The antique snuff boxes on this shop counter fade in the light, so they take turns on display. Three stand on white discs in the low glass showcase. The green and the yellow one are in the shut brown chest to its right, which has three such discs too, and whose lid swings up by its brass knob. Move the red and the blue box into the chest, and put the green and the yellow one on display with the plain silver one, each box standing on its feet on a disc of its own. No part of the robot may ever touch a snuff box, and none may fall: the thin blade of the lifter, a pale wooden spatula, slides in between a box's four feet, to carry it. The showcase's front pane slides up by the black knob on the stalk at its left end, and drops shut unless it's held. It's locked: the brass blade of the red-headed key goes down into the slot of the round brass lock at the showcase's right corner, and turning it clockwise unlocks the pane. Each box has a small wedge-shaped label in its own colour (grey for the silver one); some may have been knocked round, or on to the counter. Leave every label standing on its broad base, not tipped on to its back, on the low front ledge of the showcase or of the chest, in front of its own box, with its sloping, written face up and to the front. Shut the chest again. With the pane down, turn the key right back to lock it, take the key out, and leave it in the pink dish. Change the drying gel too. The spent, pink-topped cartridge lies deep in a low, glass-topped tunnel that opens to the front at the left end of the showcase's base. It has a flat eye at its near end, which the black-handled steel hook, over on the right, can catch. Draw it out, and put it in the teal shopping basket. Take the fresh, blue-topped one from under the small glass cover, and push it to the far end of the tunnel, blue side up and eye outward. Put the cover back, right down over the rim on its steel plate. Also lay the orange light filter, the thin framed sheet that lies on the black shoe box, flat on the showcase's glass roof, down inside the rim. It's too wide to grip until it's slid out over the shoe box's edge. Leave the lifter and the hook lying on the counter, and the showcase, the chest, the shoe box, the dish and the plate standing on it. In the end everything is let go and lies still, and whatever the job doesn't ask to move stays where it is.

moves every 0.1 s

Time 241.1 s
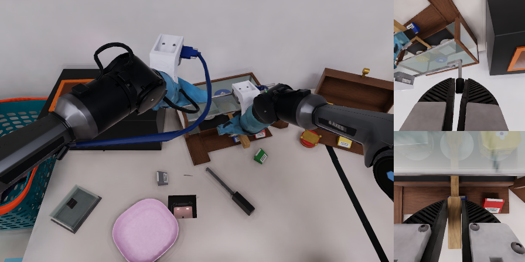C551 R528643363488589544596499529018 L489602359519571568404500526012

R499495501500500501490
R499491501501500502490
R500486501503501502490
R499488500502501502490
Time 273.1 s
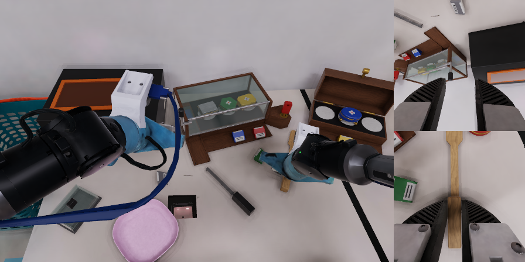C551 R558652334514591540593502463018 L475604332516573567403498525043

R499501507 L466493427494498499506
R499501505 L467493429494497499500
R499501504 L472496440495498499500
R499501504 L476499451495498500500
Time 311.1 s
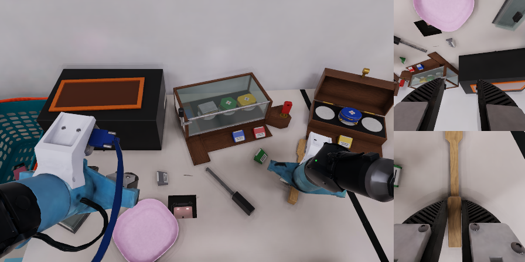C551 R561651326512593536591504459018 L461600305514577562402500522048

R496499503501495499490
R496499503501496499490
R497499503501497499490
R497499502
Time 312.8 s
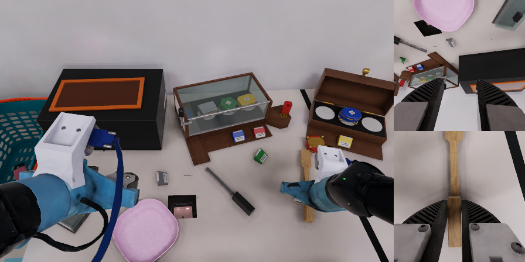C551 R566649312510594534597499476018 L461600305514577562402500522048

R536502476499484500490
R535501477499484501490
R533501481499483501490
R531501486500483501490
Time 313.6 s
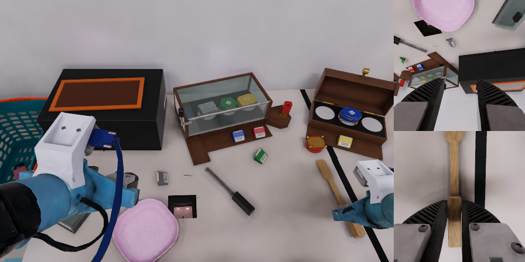C551 R587650306498594533600499509018 L461600305514577562402500522048

R507499513501494502490
R501499512501497502490
R496499511
R496499511
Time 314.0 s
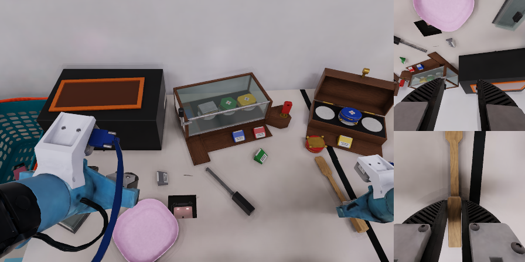C551 R588650308496594533599499514018 L461600305514577562402500522048

R497498512
R498498513
R498498513
R498499513
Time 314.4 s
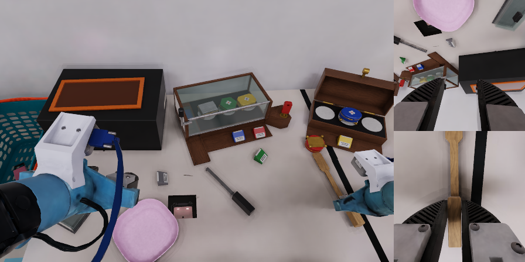C551 R587650312495594533599500514018 L461600305514577562402500522048

R499499512
R499499513
R500498510
R500498507
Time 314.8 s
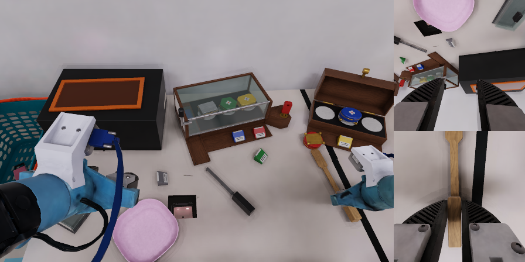C551 R587650314495594533599500513018 L461600305514577562402500522048

R500498504
R500499503
R501499503
R501499503
R501499503
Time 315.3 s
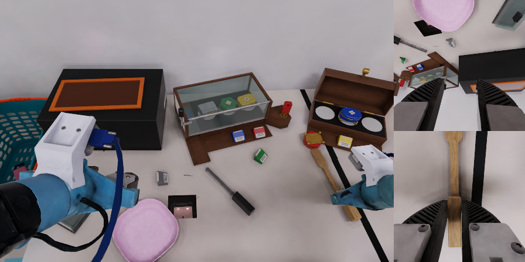C551 R587650314495594533599500513018 L461600305514577562402500522048

R500499502
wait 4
R500499503
R500499505
R500500506
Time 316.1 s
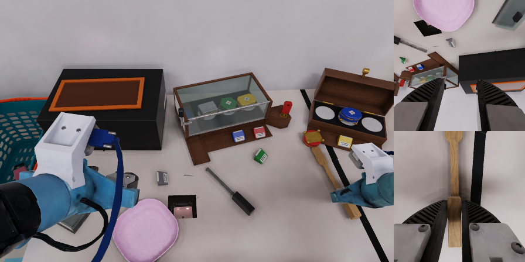C551 R587649316496594534599500513018 L461600305514577562402500522048

R500500506500499500490
R500500505
R500500505
R500500505500498500490
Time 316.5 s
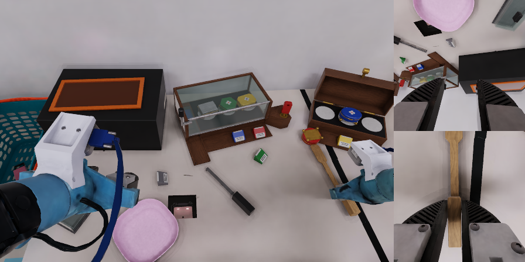C551 R588649318495594534599500513018 L461600305514577562402500522048

R500500506
R500500506
R499500506
R499500505
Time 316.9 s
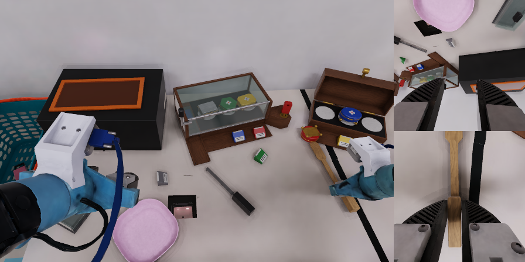C551 R588649320495594534599500514018 L461600305514577562402500522048

R500500505499498500490
R500501503
hold
R498502498
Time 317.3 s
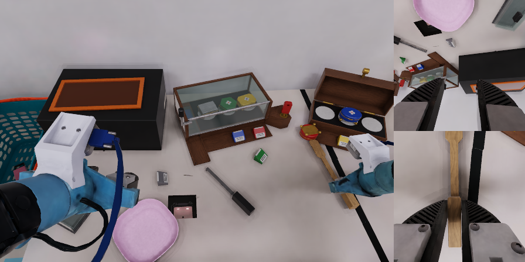C551 R588649321495594534599500515018 L461600305514577562402500522048

R498501498
R499501497
R499501497
R499501498
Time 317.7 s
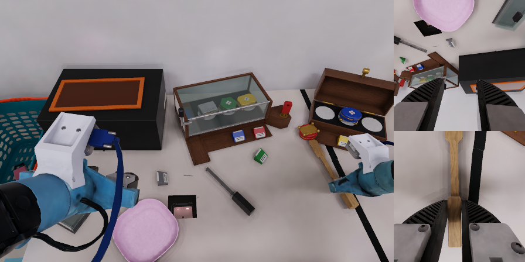C551 R588649322495594534599500515018 L461600305514577562402500522048

R499501498
R499501498
R499501498
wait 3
R497500490500504501490
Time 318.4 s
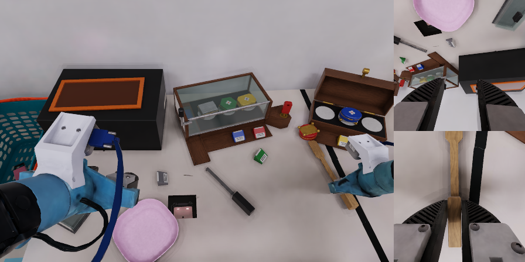C551 R588649321495594533599500515018 L461600305514577562402500522048

R494499481500507501490
R479499480500512501490
R466499484500516500490
R457499492501519500490
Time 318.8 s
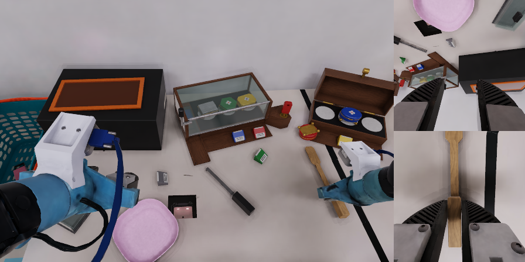C551 R579649316498595532600501505018 L461600305514577562402500522048

R456498499502521500490
R456497506503522500490
R456497509504522501490
R460498517503521501490
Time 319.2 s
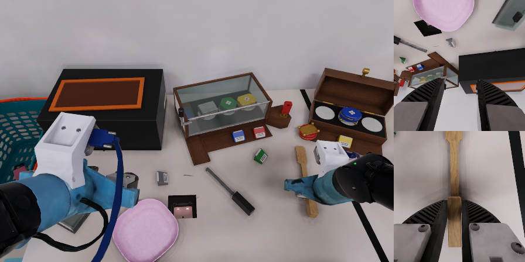C551 R564648317506594532599500483018 L461600305514577562402500522048

R464500523502519501490
R469501528501516500490
R472501529501515500490
R485501527501510500490
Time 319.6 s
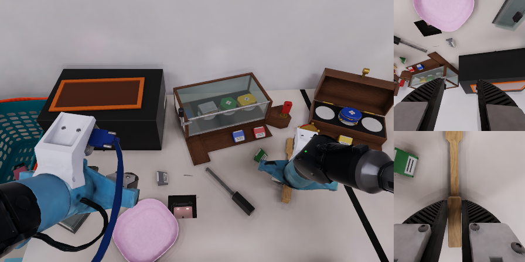C551 R554649327511594532594500466018 L461600305514577562402500522048

R497500526501506500490
R506500524
R510499523
R510499523
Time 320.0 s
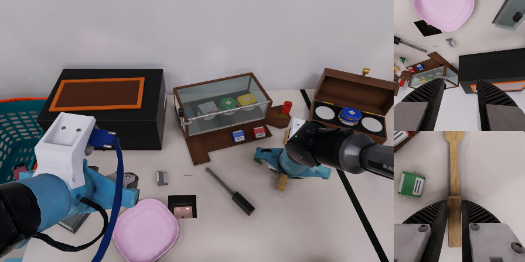C551 R555649334513594532593500463018 L461600305514577562402500522048

R510500522
R509500522
R508500522
R504499515
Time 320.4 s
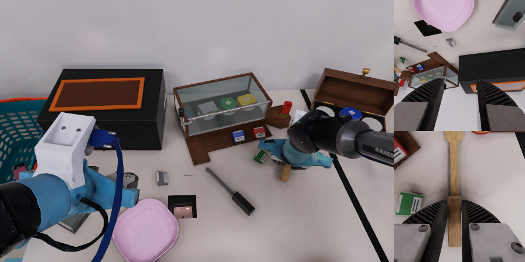C551 R558650341514594531593498463018 L461600305514577562402500522048

R501499508
R500499503
R499499502
R500499500
R499499498
R500499497
R500499495
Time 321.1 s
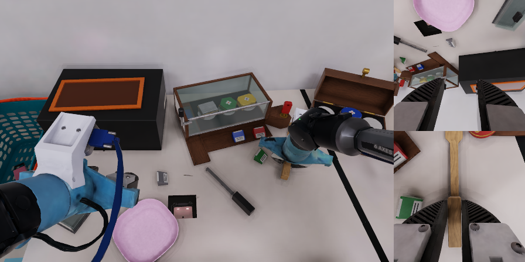C551 R559650341514594531593498463018 L461600305514577562402500522048

R501499493
R501499493
R500499493
R500499493
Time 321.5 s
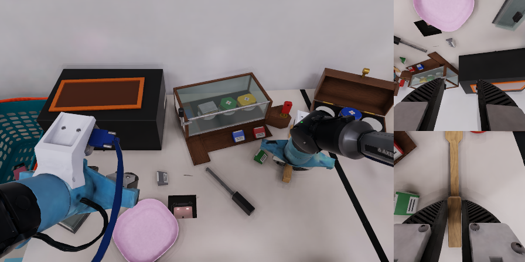C551 R559650339514594531593498463018 L461600305514577562402500522048

R500498493
R501498493
R501499493
R501499492
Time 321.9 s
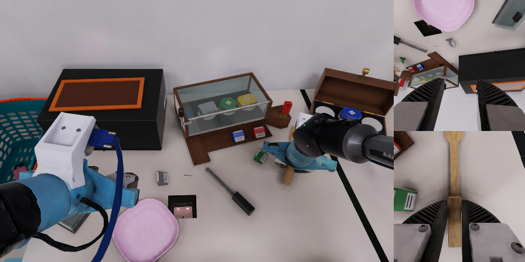C551 R560650338513594531593499463018 L461600305514577562402500522048

R500499494
R500499496
R500499498
R500499498
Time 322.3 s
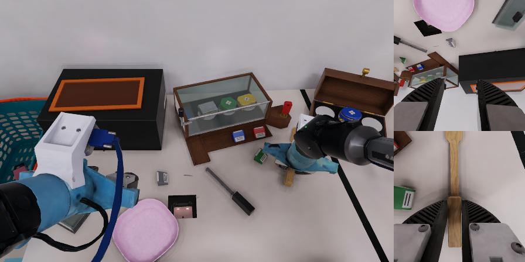C551 R560650337513594531593499463018 L461600305514577562402500522048

hold
hold
hold
hold
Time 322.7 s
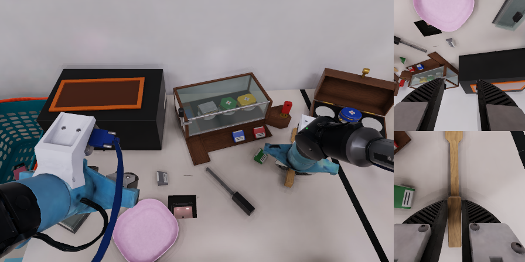C551 R560650336513594531593500462018 L461600305514577562402500522048

hold
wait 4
R498500503501500501490
R497500506503500503490
R498502509503500503490
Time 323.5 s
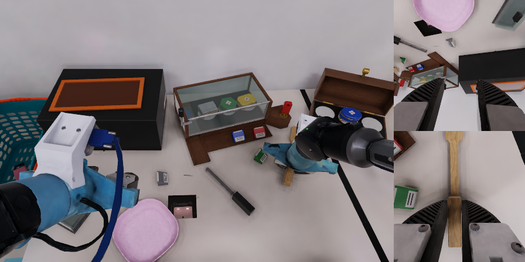C551 R559649337512593534593502463018 L461600305514577562402500522048

R500503510
R503504510
R505505510
R503504509
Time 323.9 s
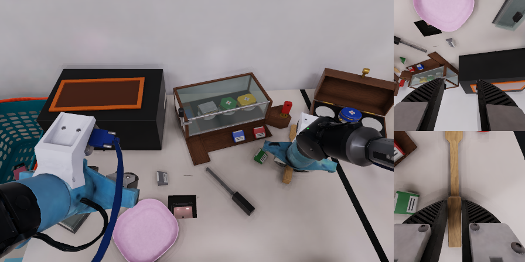C551 R560650339511593535593503463018 L461600305514577562402500522048

R501502507
R500501505
R500501504
R500501504
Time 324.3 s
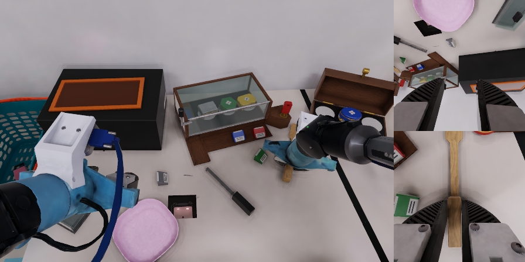C551 R560650340511593535593503463018 L461600305514577562402500522048

R500501503
hold
hold
hold
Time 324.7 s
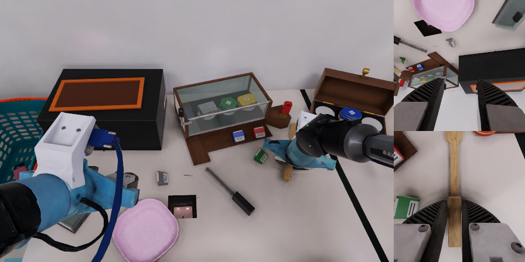C551 R560651341511593535593503463018 L461600305514577562402500522048

hold
hold
hold
hold
hold
R500501500
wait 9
R500502499
R500503499
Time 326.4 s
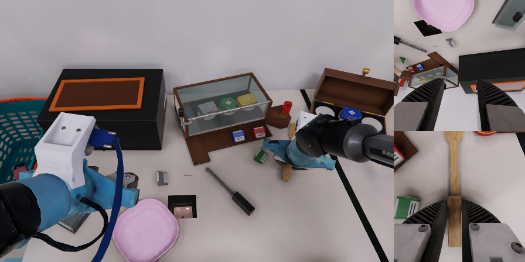C551 R560651341510593535593504463018 L461600305514577562402500522048

R501503499
R501502499
R501502498
R502502498
R502502498
R501502498
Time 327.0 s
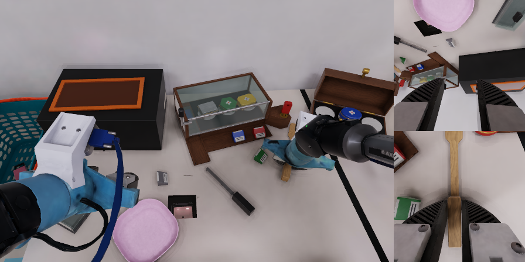C551 R560651341510593535593504463018 L461600305514577562402500522048

R501501498
hold
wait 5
R502500498
R505500497
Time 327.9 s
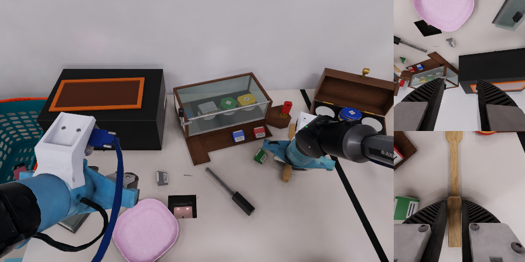C551 R560651341510593535593504463018 L461600305514577562402500522048

R507500497
R509500496
R510500496
R509499496
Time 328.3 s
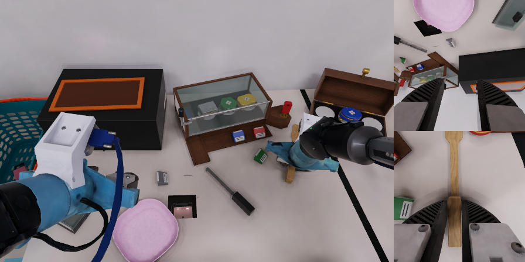C551 R562652340511593535593503464018 L461600305514577562402500522048

R509499496
R508499496
R507499497
R507499497
